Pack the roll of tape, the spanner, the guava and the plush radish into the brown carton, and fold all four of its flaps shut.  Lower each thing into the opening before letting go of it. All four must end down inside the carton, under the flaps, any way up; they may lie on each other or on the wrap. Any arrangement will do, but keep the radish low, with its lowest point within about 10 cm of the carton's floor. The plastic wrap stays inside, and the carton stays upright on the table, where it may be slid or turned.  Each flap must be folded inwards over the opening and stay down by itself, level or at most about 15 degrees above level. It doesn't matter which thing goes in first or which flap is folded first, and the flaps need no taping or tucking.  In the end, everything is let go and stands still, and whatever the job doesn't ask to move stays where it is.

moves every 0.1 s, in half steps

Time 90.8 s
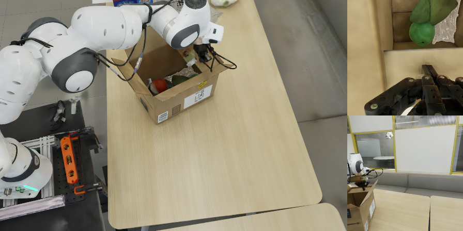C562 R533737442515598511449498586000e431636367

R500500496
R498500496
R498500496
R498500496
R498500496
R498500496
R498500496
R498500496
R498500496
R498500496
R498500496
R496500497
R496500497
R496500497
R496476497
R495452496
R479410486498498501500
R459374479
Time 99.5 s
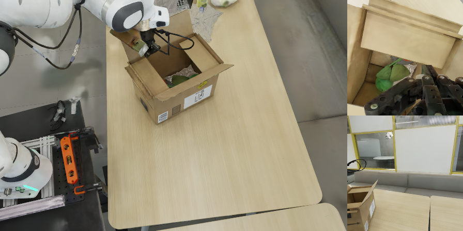C562 R476712432500600501420500560000e401600350

R456408654498404501500
R457442664498402501500
R465486665496400502500
R473518663496400502500
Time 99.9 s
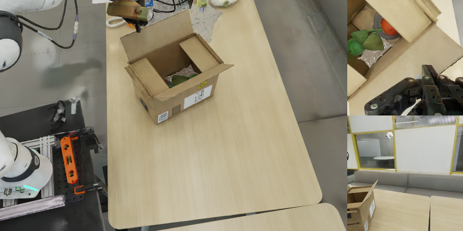C562 R468702452502600501401502515000e402603356

R485556647497400504500
R492580632497402504500
R503594598497412504500
R511600574497420504500
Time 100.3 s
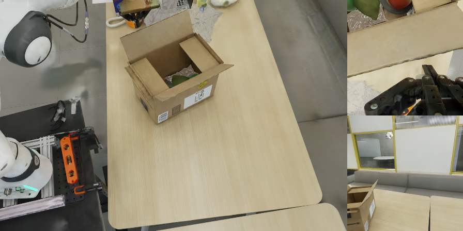C562 R465714467500600500405500469000e409612366

R513584550499442503500
R513566536503460501500
R518532513503478501500
R526506493504488498500
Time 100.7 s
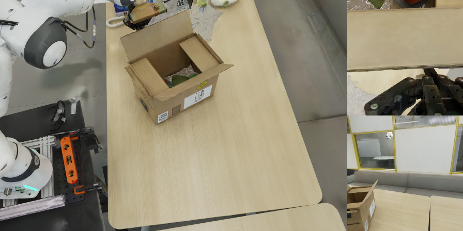C562 R467725469499600499412499452000e414619370

R532476476504492498500
R536460462504494498500
R536452441
R536448428
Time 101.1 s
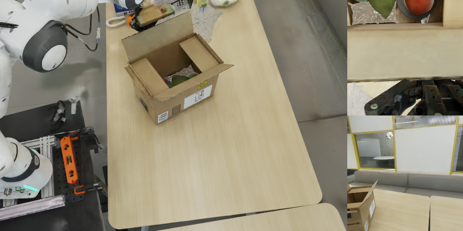C562 R474723463501600499413500451000e415617366

R537460421
R537474418
R538502427
R540524435505496504500
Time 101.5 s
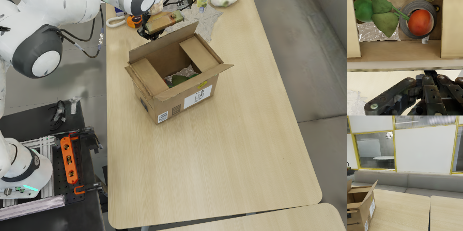C562 R483721450501600498413500450000e416614361

R538548449505498504500
R538564461505498504500
R531570481
R522572495504498503500
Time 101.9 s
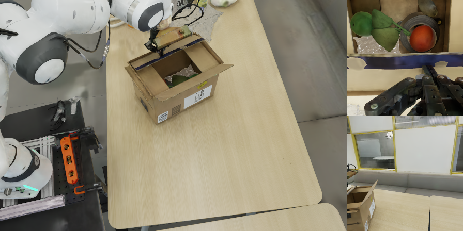C562 R489730442500600498413499450000e419615359

R513562507
R507550512
R505528513
R505512513
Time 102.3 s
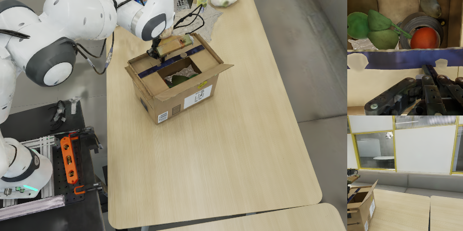C562 R490738441499600499413498451000e422619360

R505500513
R505498513
R505498513
R505498513
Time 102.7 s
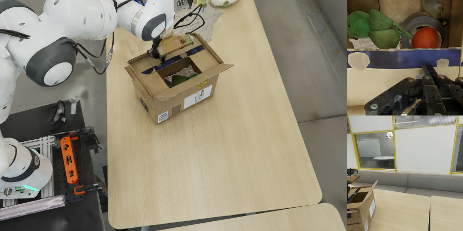C562 R490738442500600499413499450000e422619360

R502498512
R501498511
R502498508
R502500504
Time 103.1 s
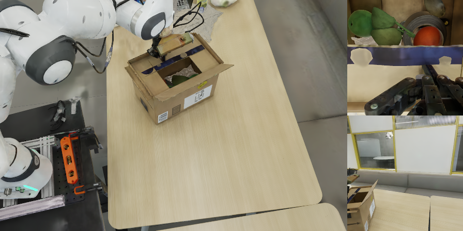C562 R491738443501600499414500449000e422619361

R501500502
hold
hold
hold
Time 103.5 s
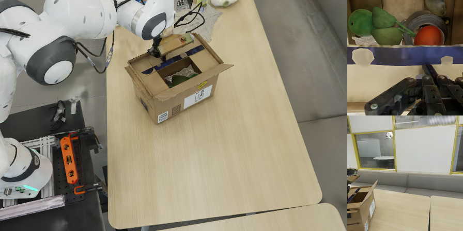C562 R491738443500600500414500449000e422619361

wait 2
R498474496
R498450496
R507408480
R514372463
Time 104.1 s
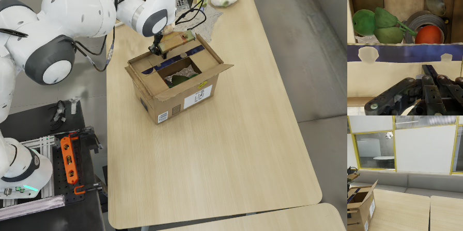C562 R492732443500600500414500450000e421618360

R534350429
R550342400
R566360371
R575382354
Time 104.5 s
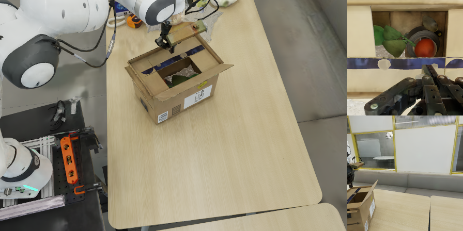C562 R502711431500600500414500449000e417610353

R583418343
R587446338
R590486339
R589516342
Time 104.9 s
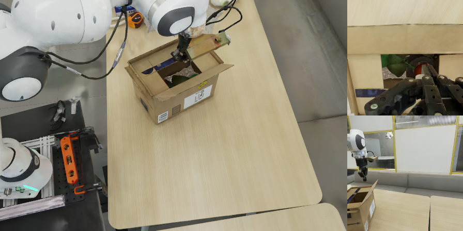C562 R516702407501600500414500449000e418608344

R578554364
R569584387
R551610431
R536626462
